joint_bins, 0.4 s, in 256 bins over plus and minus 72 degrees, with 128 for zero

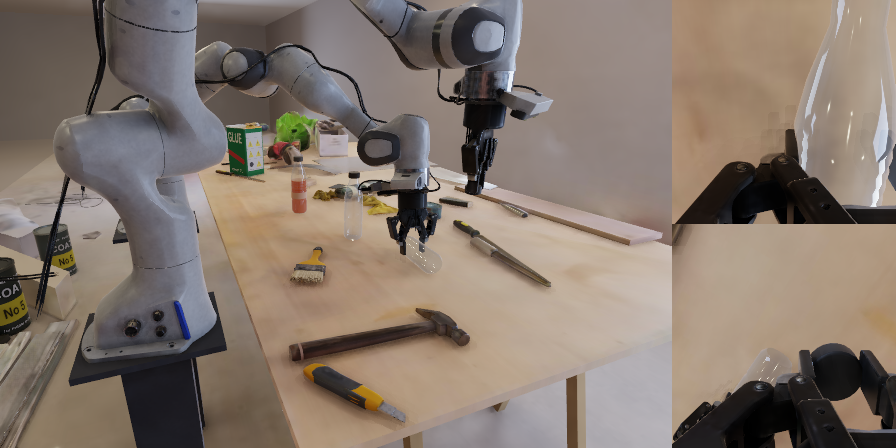R joints -68 24 67 -110 -25 118 -113, 594 -386 249, 0 0 -100, -86 -50 0, 32. L joints -29 56 -13 -74 4 133 53, 590 -183 25, -1 -14 -99, 100 -5 0, 53. Camera 33 -1018 450, 35 87 -34, 93 -37 0

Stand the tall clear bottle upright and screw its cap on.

129 127 129 130 129 126 129 1 124 119 130 122 134 128 127 36
